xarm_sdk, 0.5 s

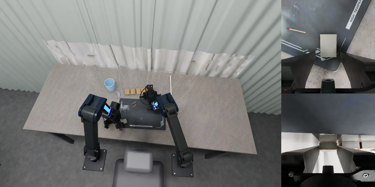R 541 -46 14, 80 15 -58, -17 98 2, 36. L 265 152 36, 10 -24 -97, -92 -40 0, 50. Camera -100 -21 1161, 48 3 -88, 6 -100 0
right.set_servo_cartesian([541.0, -45.7, 14.4, 178.2, 54.7, -171.4])
right.set_gripper_position(368)
left.set_servo_cartesian([265.5, 151.7, 35.8, -179.9, -15.1, -66.7])
left.set_gripper_position(507)

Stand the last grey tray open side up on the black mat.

right.set_servo_cartesian([541.0, -48.4, 13.5, 178.7, 54.8, -172.0])
right.set_gripper_position(260)
left.set_servo_cartesian([265.5, 151.5, 35.7, -179.9, -15.1, -66.7])
left.set_gripper_position(519)
